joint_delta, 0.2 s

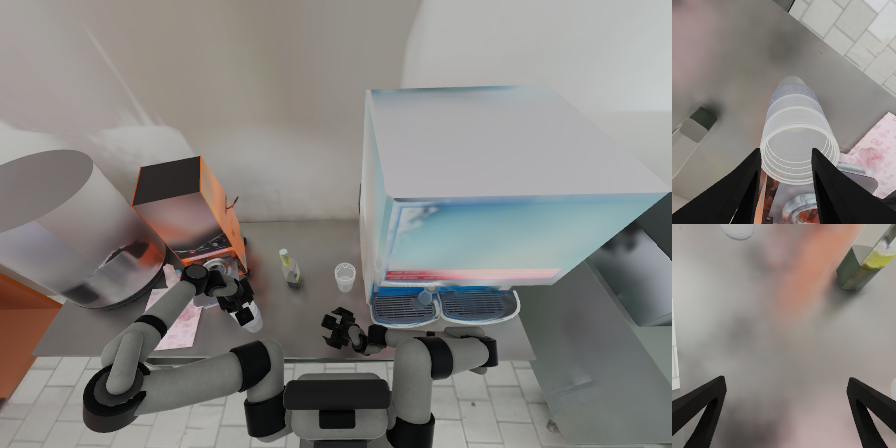R joints -35 55 -84 -133 21 26 13, 290 37 103, 42 66 -62, 90 -36 24, 89. L joints -27 128 -17 -135 -1 -45 -56, 303 319 281, -1 0 -100, -54 84 0, 37. Camera -71 -10 1143, 64 1 -77, -2 -100 -3

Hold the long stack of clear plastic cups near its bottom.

R602389516583458415538500 L488502456583490464509502
